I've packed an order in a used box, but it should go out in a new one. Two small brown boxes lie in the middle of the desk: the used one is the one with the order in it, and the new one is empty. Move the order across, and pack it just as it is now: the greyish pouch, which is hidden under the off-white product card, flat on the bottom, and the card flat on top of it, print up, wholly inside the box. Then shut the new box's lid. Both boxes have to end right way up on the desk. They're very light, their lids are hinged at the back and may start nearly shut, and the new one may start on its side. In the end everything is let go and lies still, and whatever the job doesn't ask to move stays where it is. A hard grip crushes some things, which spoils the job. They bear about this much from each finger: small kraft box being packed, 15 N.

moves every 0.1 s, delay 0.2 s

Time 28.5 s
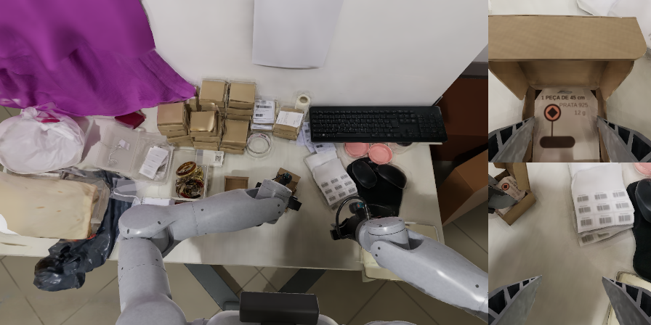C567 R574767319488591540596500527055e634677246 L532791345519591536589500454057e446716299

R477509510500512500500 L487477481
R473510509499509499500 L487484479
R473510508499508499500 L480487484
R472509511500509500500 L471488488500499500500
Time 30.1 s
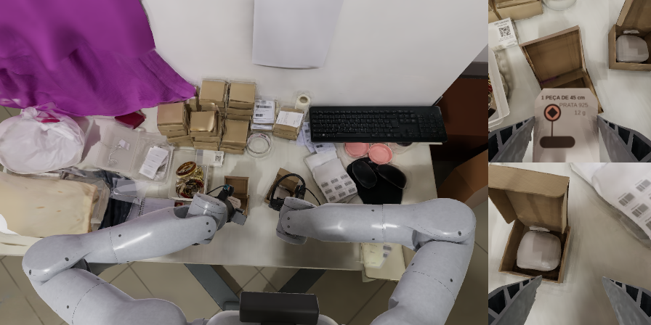C567 R539780335513591539595500468055e603692297 L490771330517591537591500459057e407700277

R471509511500510500500 L463496494500498501500
R482506505500506500500 L463496494500497501500
R492502500e488492507 L463496494
Re494487506 L466496494
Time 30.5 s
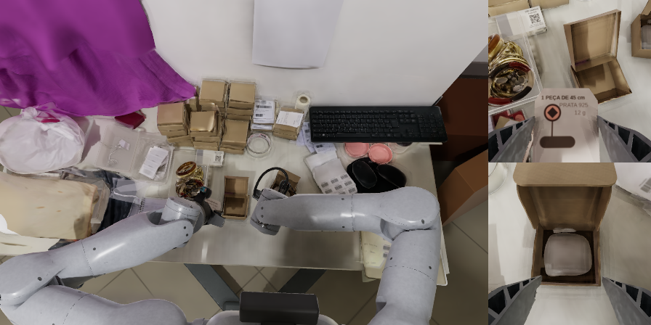C567 R530784339519591537589500454055e590695303 L475770328516591537592499461057e400691266

R500498503 L477498496501498501500
R500499502 L482498497
L484498496
Re496490504 L482498497500499500500
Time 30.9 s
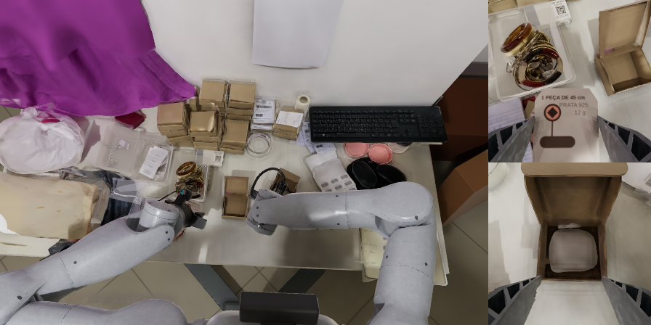C567 R528784339519591536589500454055e587692305 L464769326515591538593500463057e396683257

Re495488505 L486499497
R500498502 L488499498
L490500498
L491500499500499501500
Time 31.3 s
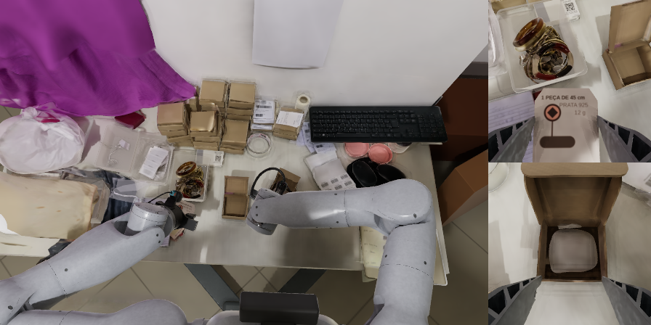C567 R529784339519591536589500453055e586690306 L459768325515591538593500464057e395679253

L492500499
Re495490503 L493499500
Re495490504 L493499499
R500498502 L493500500
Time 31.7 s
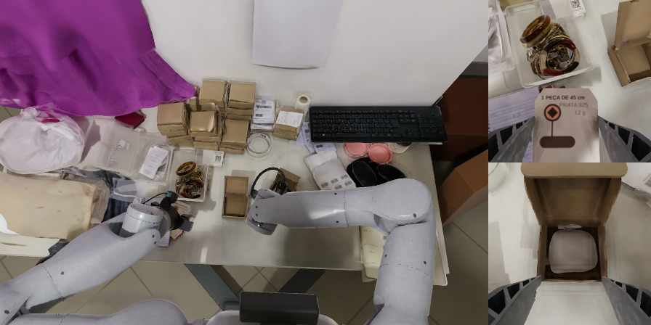C567 R529784339519591536588500453055e586690306 L456768324514591538593500464057e394677251

L496500500
hold
hold
hold
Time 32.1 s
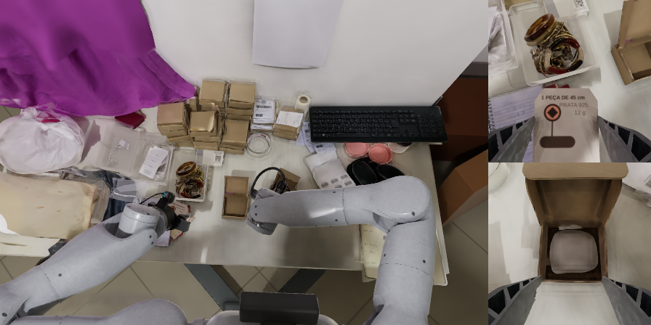C567 R528784339519591536588500453055e585688307 L454768324514591538593500464057e394676249

hold
hold
hold
R501501502
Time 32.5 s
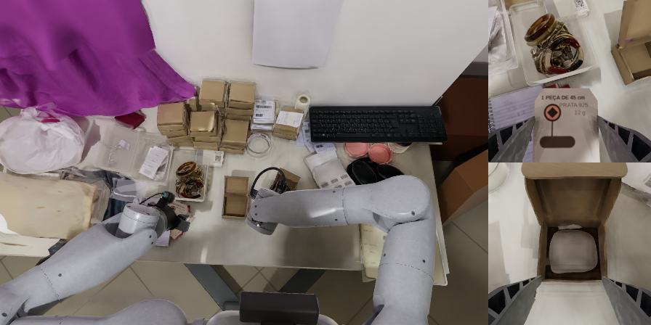C567 R529784339519591536588500453055e584688307 L454768324514591538593500464057e394676249

R502502504
R503503505
R504503505
R504503505
R504503504
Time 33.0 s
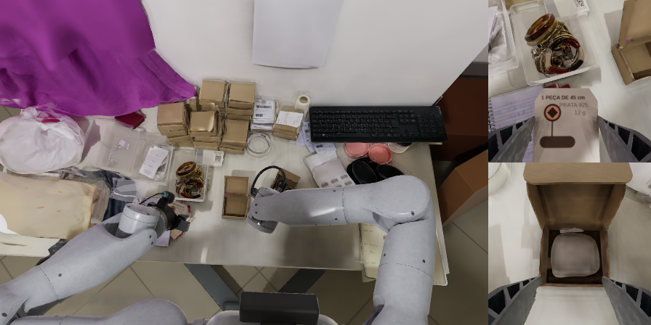C567 R529784341519591536589500454055e585688307 L454768324514591538594500465057e394676249

R504503504
R504504505
R505504505500501500500e499497501
R505504504e498497501
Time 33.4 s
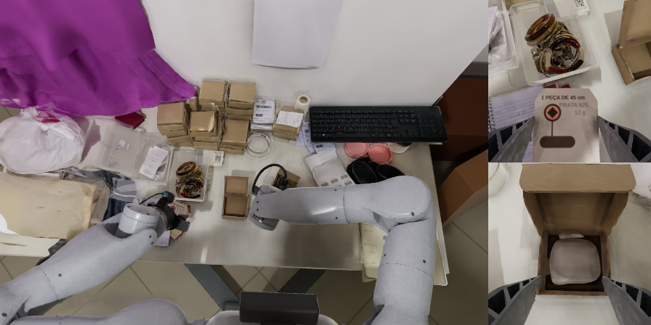C567 R530785343519591536589500454055e585688307 L454768324514591538594500465057e394676249

R504502506
R502502506
R502504504
R502505503
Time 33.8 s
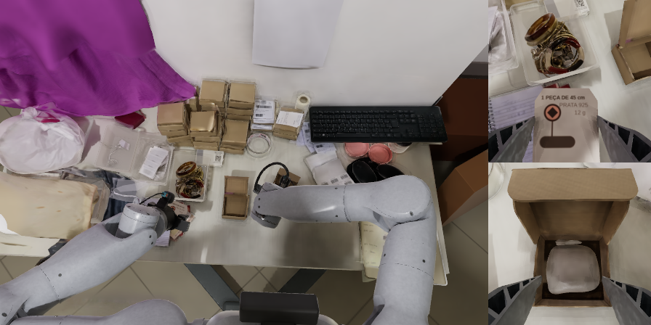C567 R531787344519591536588500453055e585687307 L454768324514591538594500465057e394676249

R502506502
R501506501
R501507501
R501506501
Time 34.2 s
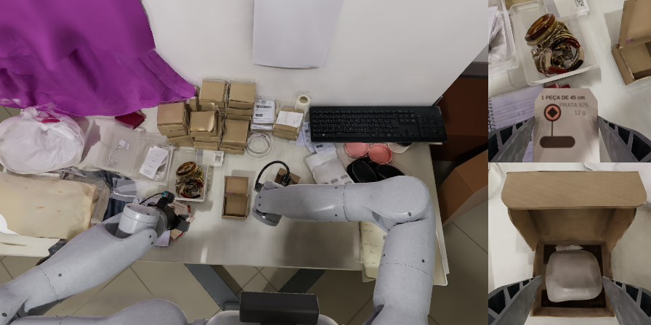C567 R532788346519591536588500453055e585688307 L454768324514591538594500465057e394676249

R501506501
R501507501
R501507500
R501505500
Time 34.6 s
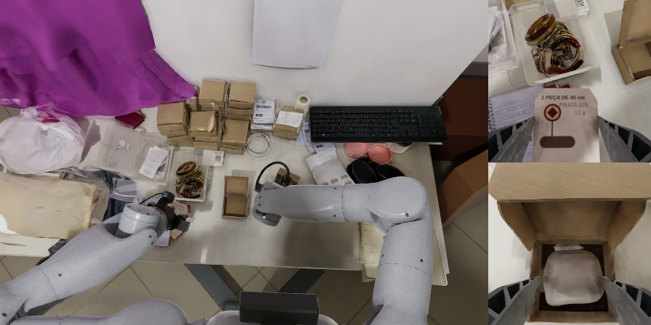C567 R532790346519591536588500453055e584689307 L454768324514591538594500465057e394676249

R500504500
R500504501
R500504500
R500503500500500500494
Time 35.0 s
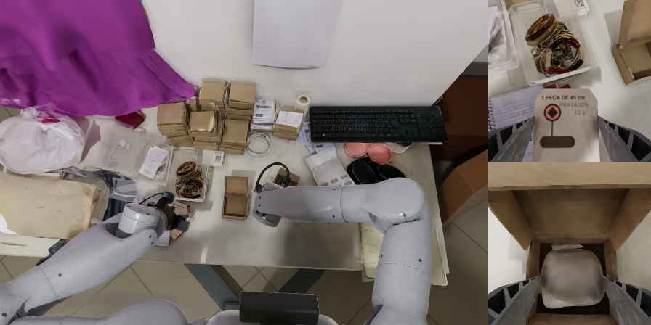C567 R532792346519591536588500452055e584690307 L454768324514591538594500465057e394676249

R500500500500500500494
R500500500500500500493
hold
hold
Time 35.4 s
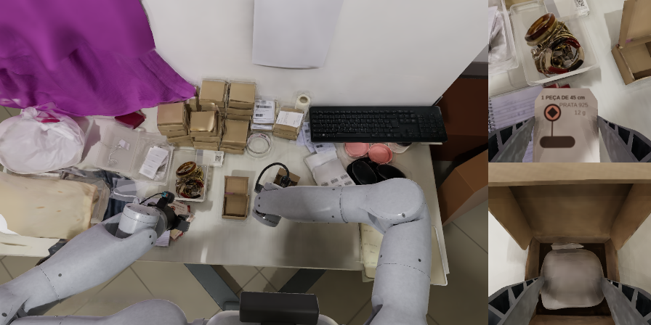C567 R532793346519591536588501452049e584691307 L454768324514591538594500465057e394676249

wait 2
R500485499
R500469498
R491465486
R483469474
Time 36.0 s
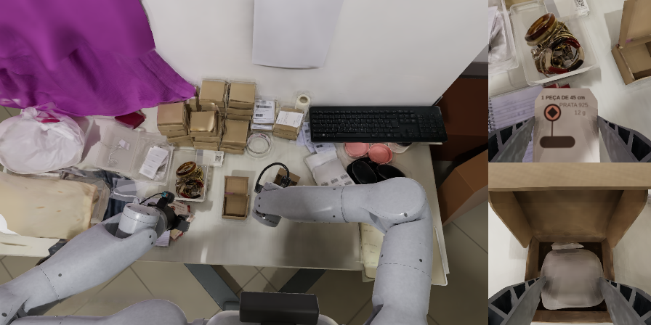C567 R532789345519591536588500453047e584689307 L454768324514591538594500465057e394676249

R475484469500492500500
R471494474500484500500
R482499483499488500500
R482500485500489500500
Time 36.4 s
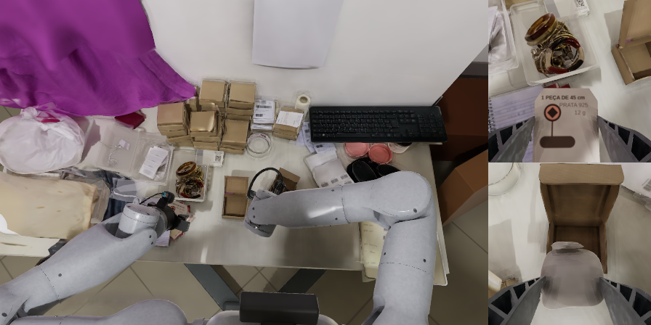C567 R525780337517591538591500458047e583684308 L454768324514591538594500465057e394676249

R480501484500488500500
R478502482499487500500e484495504
R487501490500493500500e489494503
R490500492500494500500
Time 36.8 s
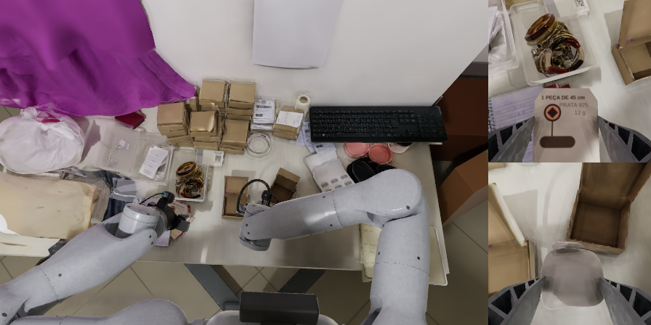C567 R517780330511591539596500474047e579683309 L454768324514591538594500465057e394676249

R490501491500494500500
R490501491500493500500
R491500493500494500500
R493500495500496500500
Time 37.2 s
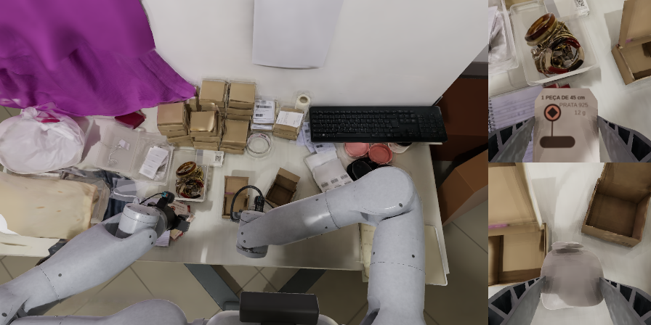C567 R513780327507591540598500482047e575682310 L454768324514591538594500465057e394676249

R494500495500496500500
R494501495500496500500
R495501495500497500500
R495500496500497500500
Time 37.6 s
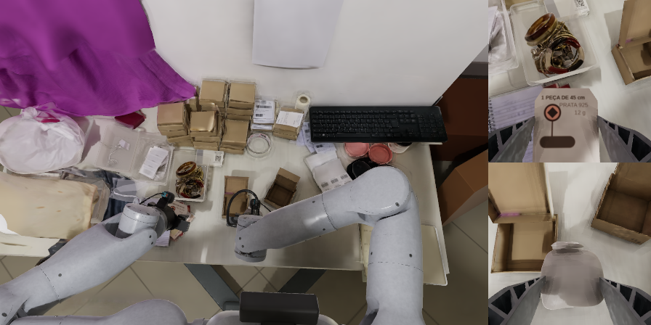C567 R510780325505591540599500488047e574682310 L454768324514591538594500465057e394676249

R495500496
R497500497
hold
hold
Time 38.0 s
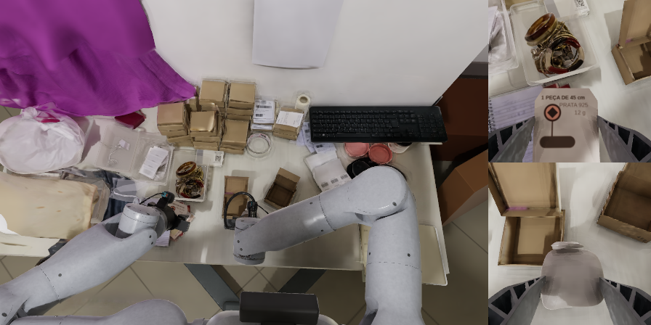C567 R508780324504591541600500491047e572682311 L454768324514591538594500465057e394676249

hold
R488501509
R476502518
R477501517
R479503517
